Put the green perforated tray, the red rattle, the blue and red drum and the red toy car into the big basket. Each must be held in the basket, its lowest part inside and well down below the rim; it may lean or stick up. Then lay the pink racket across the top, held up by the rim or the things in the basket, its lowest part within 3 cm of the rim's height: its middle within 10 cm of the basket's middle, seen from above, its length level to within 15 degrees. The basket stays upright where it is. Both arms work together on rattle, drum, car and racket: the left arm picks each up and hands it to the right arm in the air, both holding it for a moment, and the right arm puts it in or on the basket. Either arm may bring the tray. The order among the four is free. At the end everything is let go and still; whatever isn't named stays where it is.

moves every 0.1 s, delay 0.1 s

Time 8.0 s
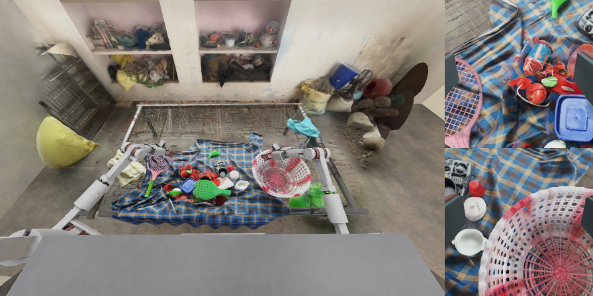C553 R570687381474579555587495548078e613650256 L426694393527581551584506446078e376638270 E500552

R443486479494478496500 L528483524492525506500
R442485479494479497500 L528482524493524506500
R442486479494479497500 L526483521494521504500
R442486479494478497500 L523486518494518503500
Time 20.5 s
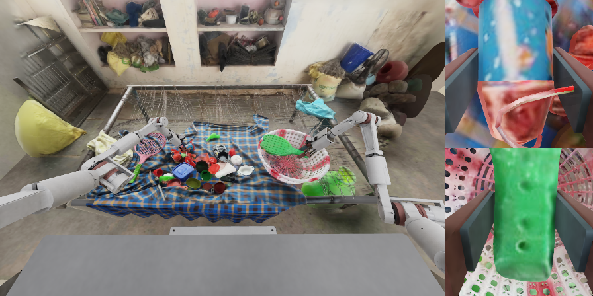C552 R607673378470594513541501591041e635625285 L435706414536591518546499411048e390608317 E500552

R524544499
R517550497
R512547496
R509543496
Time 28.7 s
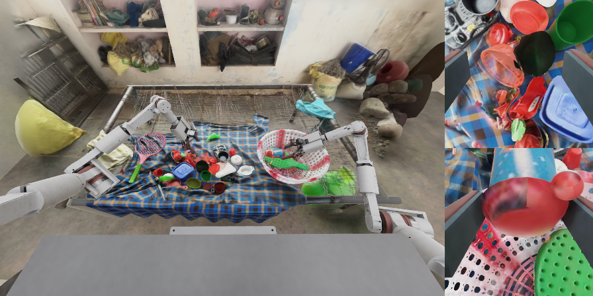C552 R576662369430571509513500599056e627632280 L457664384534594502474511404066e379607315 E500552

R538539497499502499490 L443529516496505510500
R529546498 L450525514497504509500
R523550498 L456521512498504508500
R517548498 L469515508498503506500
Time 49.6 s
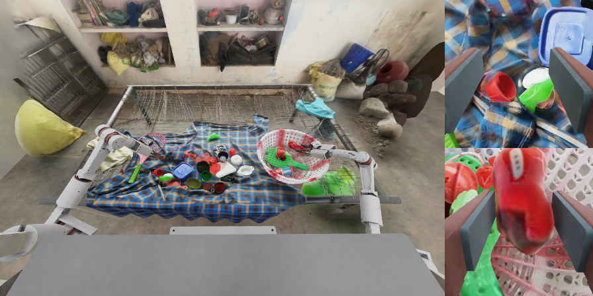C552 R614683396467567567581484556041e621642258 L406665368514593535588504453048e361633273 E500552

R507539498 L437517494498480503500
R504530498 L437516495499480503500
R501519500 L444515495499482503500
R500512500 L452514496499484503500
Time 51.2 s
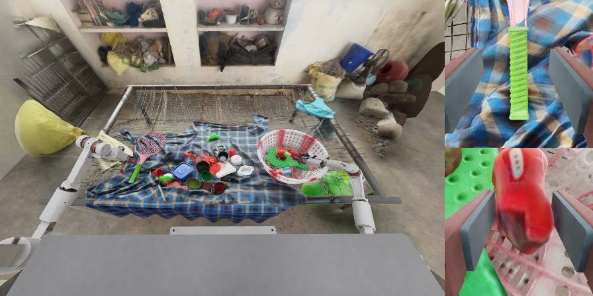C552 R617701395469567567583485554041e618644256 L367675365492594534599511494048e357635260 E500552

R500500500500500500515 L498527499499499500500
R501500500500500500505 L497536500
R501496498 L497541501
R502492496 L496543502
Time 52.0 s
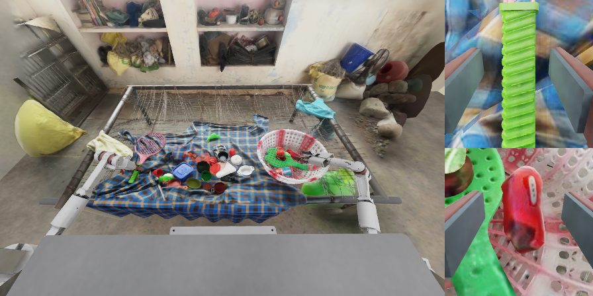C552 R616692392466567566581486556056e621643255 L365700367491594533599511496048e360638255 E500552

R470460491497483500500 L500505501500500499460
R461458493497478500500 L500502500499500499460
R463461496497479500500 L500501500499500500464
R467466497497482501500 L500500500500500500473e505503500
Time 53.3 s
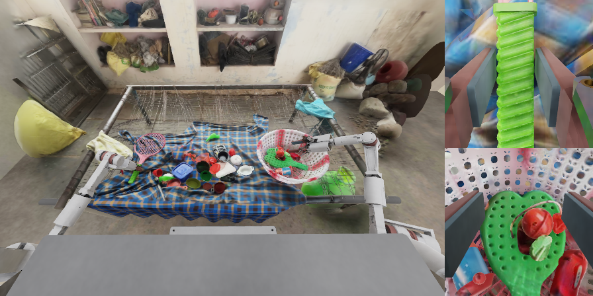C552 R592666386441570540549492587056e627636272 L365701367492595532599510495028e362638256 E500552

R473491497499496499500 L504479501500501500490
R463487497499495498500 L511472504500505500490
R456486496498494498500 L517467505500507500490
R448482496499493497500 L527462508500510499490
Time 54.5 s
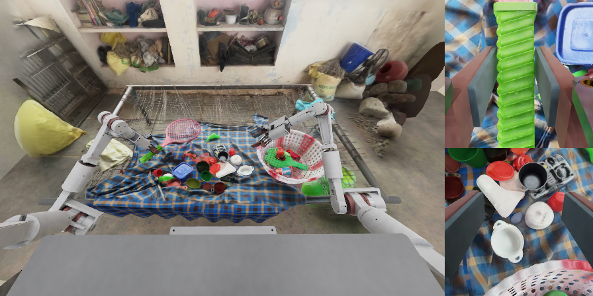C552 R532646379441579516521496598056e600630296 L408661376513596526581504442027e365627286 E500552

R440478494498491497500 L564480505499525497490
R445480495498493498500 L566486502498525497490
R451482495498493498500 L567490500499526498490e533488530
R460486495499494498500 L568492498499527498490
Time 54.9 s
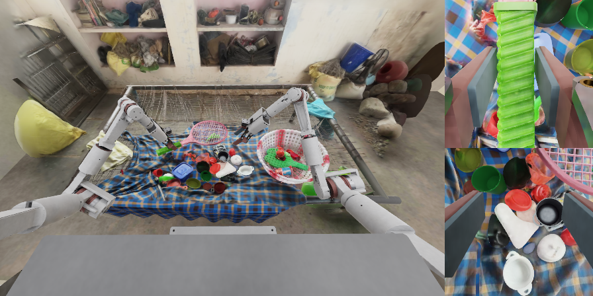C552 R509637376443582506510499600056e586622306 L435654377525595516554500416027e375621300 E500552

R467488497499496499500 L569493498498527497490
R478493498499497499500 L563494499498524498490
R485494498 L557494498499521498490
R492497499 L546495498499518498490
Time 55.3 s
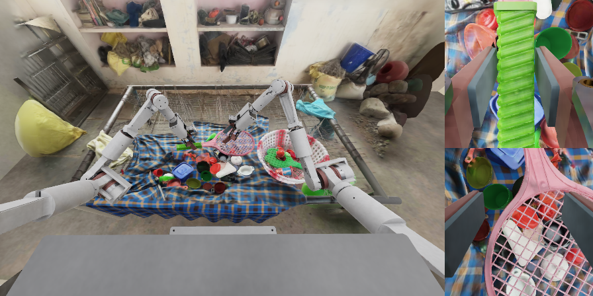C552 R497633375444583502504501600056e578616311 L462652376532595503518497402027e389614311 E500552

R497500500 L538496499499515499490
L526497500499510499490
Re493501498 L518497499499506499490
Re493501498 L508499500
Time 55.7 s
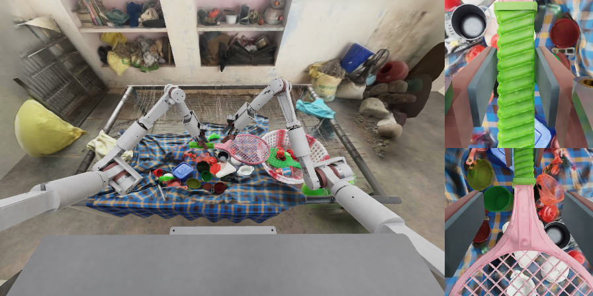C552 R496633375444583502504500600056e577616311 L476651375533594495499495400027e399609317 E500552

R499498500 L503500500
hold
hold
hold
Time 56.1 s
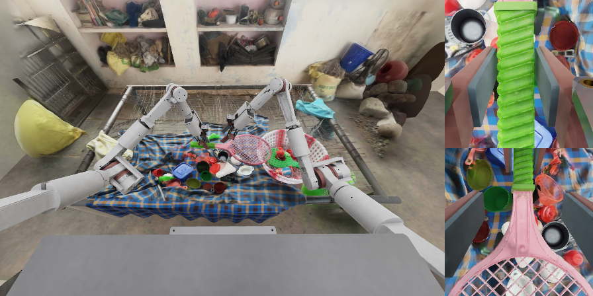C552 R496632375444583502504500600056e575616311 L477651375533594494498494400027e400608318 E500552

R500506500
R500510500
R499519500
R499526501
R497530500
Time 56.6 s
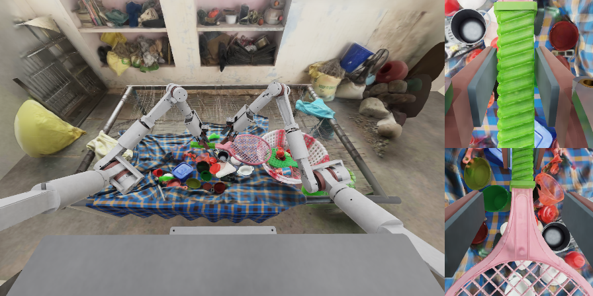C552 R495637375444583502504500600056e575618309 L477651375533594494498494400027e400608318 E500552

R495531500
R493526500
R493520500
R494513500
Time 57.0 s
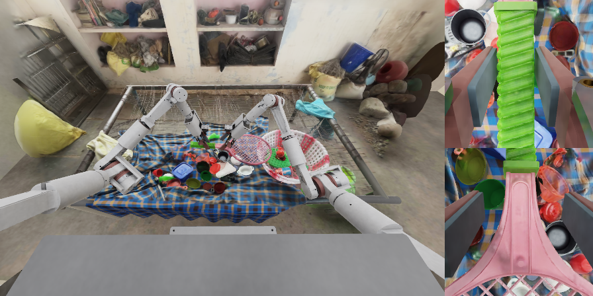C552 R493649376444583502504500600056e575621306 L477651375533594494498495400027e400608318 E500552

R496509499
R498504499500499500460
R499501500500499500460
R500500500500500500460
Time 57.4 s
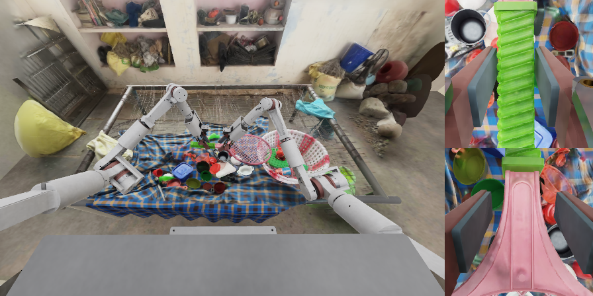C552 R492652375444583502503500600040e575622305 L477651375533594494498494400027e400608318 E500552

R500500500500500500467
R500501500500500500467
R500501500500500500467
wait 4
L500500500500500500520
L500500500500500500520
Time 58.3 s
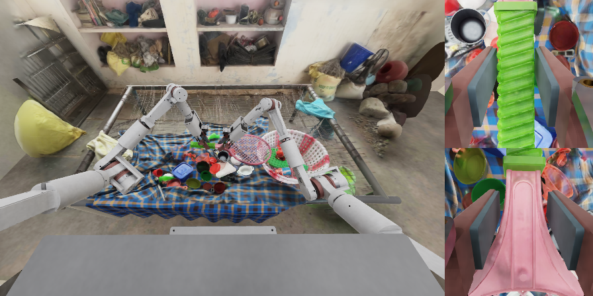C552 R492652375444583501503500600035e575622305 L477651375533594494498494400028e400608318 E500552

L499497501500500500518
L498494501
L495487501
L493481501
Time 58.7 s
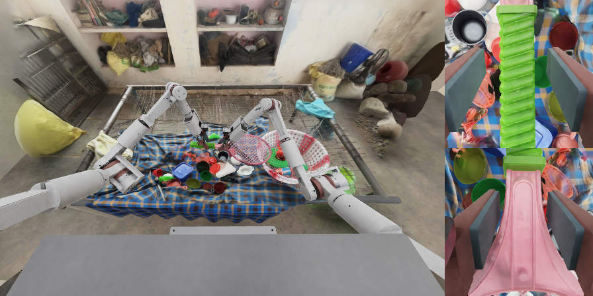C552 R492652375444583501503500600035e575622305 L477649375533594494497494400045e400607319 E500552

R506501499 L490473503
R512502499500498500490 L488467503
R522503498500497500490 L487464504
R530504498500496499490 L487463504
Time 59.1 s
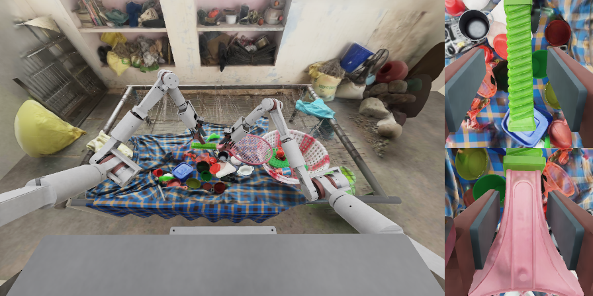C552 R494652374444583500501500600035e577623304 L473637376533594494497494400045e398602321 E500552

R542506497500494499490 L489469503
R550506496500493499490 L491474503
R560508496500493498490 L494482502
R565508495500492498490 L496489501
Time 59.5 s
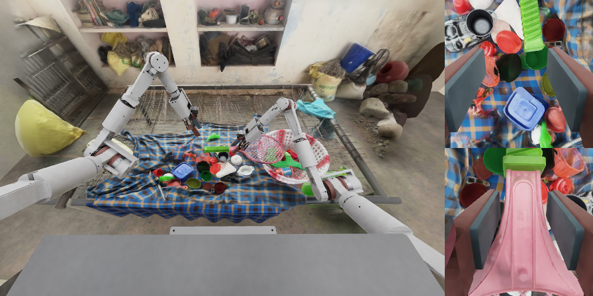C552 R513655372446584495490500600035e588624304 L468625377533594494497495400045e397596324 E500552

R568508495499492499490 L498495501
R567508495499492499490
R567509495500492498490
R567509495500492498490
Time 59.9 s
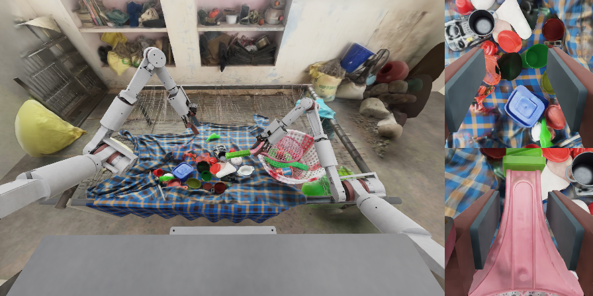C552 R540658370448585487477501597035e604623303 L468622377533594494497495400045e396595325 E500552

R566509495500492498490
R565509495500492498490
R560511495500494499490
R556512496499495499490
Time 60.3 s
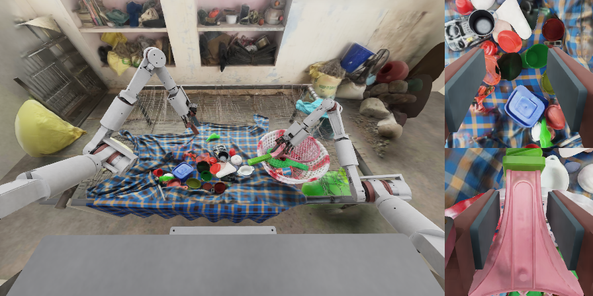C552 R567662368452586481465501594035e618621302 L468622377533594494497495400045e396595325 E500552

R548514496499496499490
R541516498500498499490
R531517498
R523516499
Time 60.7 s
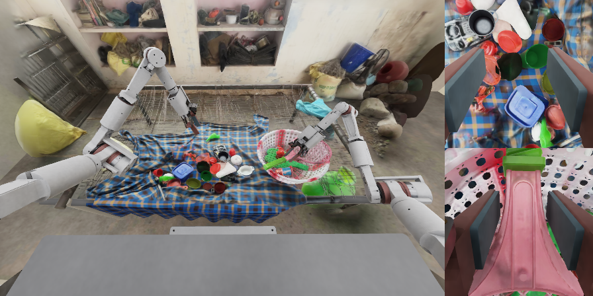C552 R585667367454586478459501591035e627619300 L468622377533594494497495400045e396594325 E500552

R515513499
R510511499
R505507500
R502505500
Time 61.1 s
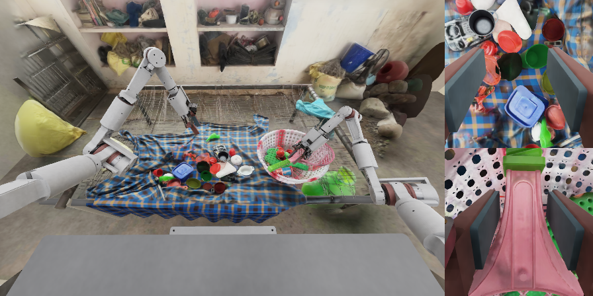C552 R591672367454586478460501591035e629618299 L468622377533594494497495400045e396594325 E500552

R501503500
hold
hold
hold
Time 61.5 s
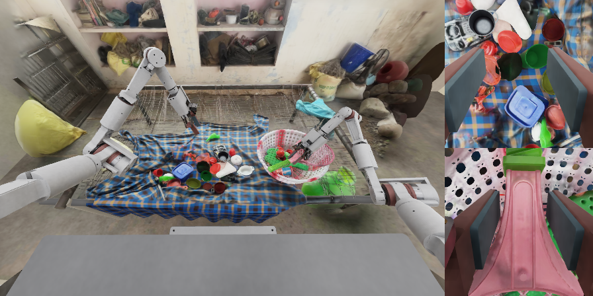C552 R591673367454586478460501591035e630618299 L468622377533594494497495400045e396594325 E500552

R500500500500500500522
R500500500500500500522
R500500500500500500520
R500501500500500500505
hold
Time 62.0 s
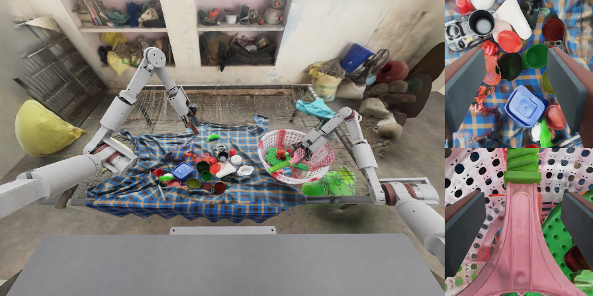C552 R591673367454586478460501591055e630618298 L468622377533594494497495400045e396594325 E500552

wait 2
R500496500
R500492500
R500482500
R500472500
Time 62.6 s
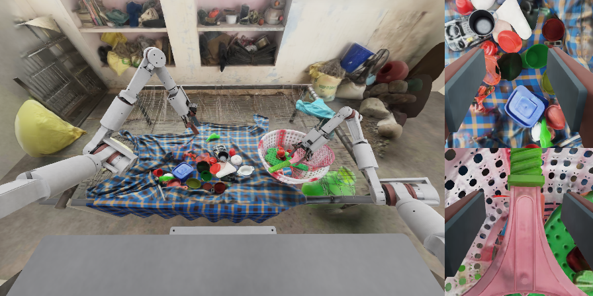C552 R592671366454586477459502591055e630618299 L468622377533594494497495400045e396594325 E500552

R500457501
R500447501
R500447503
R500451503
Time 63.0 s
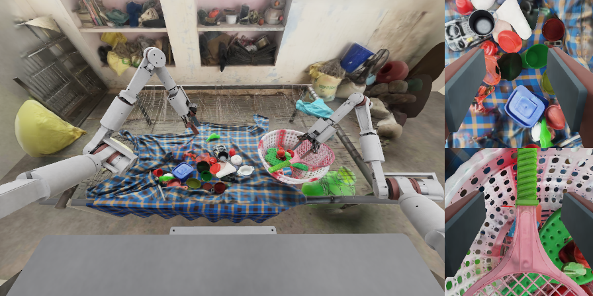C552 R592653365454586477459503591055e631614302 L468622377533594494497495400045e396594325 E500552

R500465502
R500477501
R500489500
R500497501e495501503
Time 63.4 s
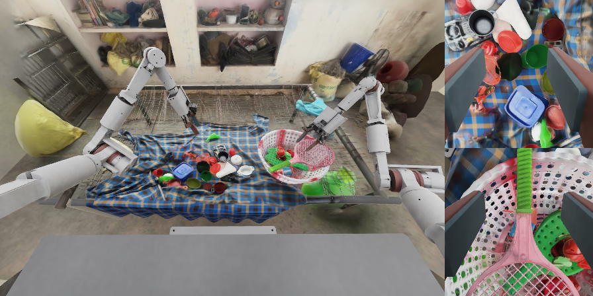C552 R592640366454586477459502591055e631609307 L468622377533594494497495400045e396594325 E500552

Re494502502
hold
hold
hold
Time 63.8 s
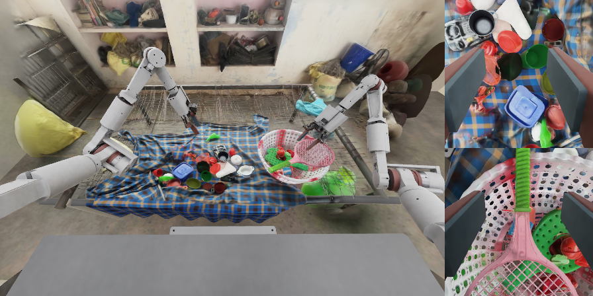C552 R592638367454586478460502591055e630609307 L468622377533594494497495400045e396594325 E500552

hold
hold
hold
hold
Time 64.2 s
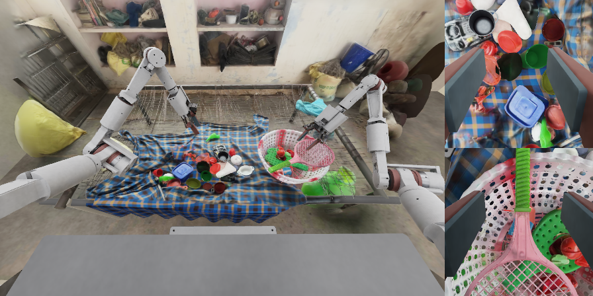C552 R592638367454586478460502591055e630609307 L468622377533594494497495400045e396594325 E500552

hold
hold
hold
hold
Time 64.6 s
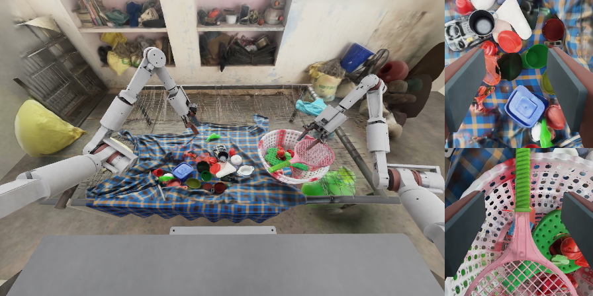C552 R592638367454586478460502591055e630609307 L468622377533594494497495400045e396594325 E500552

hold
hold
hold
hold
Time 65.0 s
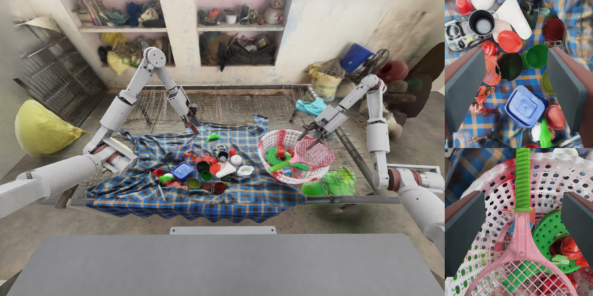C552 R592638367454586478460502591055e630609307 L468622377533594494497495400045e396594325 E500552

done
